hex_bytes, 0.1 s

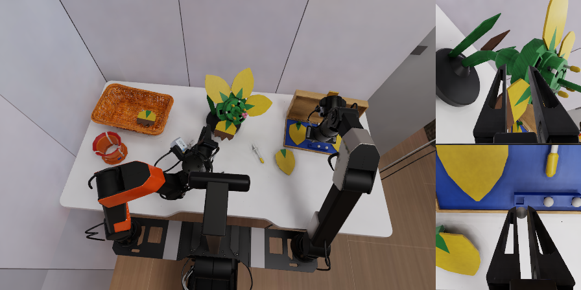R 388 829 455, 5 97 23, 98 -1 -20, 10. L -28 689 421, 11 0 99, 50 -87 -6, 20. Camera 889, 1 89 46, 100 -1 0

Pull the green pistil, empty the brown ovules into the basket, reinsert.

800800800800800800F4A7A28A08037927FD5F6C85
